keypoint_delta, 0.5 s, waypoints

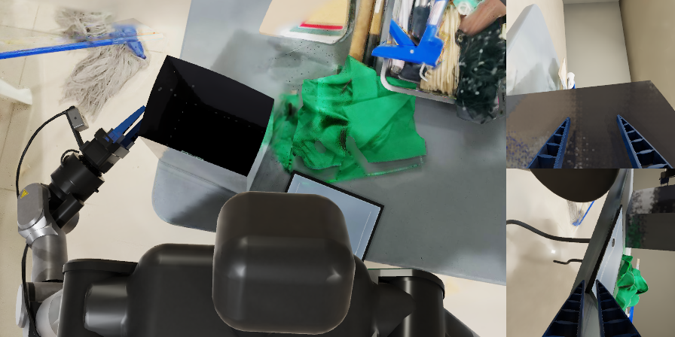R 235 1443 19, -56 43 71, -26 -90 33, 14. L -227 1273 339, 69 -6 72, -3 -100 -6, 59. Camera 1446, 0 98 17, 100 0 0

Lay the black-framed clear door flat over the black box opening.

R504492496493477508501501498 L500500500500496500500505500
